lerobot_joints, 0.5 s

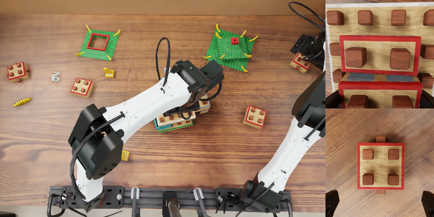R joints -25 139 125 -56 5 12, 495 -505 79, 28 -23 -93, -63 -78 0, 82. L joints -51 114 98 -74 -14 -64, 275 -14 129, 18 15 -97, 26 -96 -10, 63. Camera -7 14 837, 36 2 -93, 2 -100 -1
{"right_j1.pos": -25.1, "right_j2.pos": 138.7, "right_j3.pos": 125.5, "right_j4.pos": -55.7, "right_j5.pos": 5.0, "right_j6.pos": 11.8, "right_grip.pos": 86, "left_j1.pos": -50.5, "left_j2.pos": 113.6, "left_j3.pos": 98.3, "left_j4.pos": -74.5, "left_j5.pos": -13.7, "left_j6.pos": -64.2, "left_grip.pos": 67}

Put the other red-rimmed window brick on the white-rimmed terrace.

{"right_j1.pos": -25.1, "right_j2.pos": 138.7, "right_j3.pos": 125.5, "right_j4.pos": -55.7, "right_j5.pos": 5.0, "right_j6.pos": 11.8, "right_grip.pos": 87, "left_j1.pos": -47.8, "left_j2.pos": 111.9, "left_j3.pos": 94.9, "left_j4.pos": -72.0, "left_j5.pos": -6.0, "left_j6.pos": -60.5, "left_grip.pos": 24}
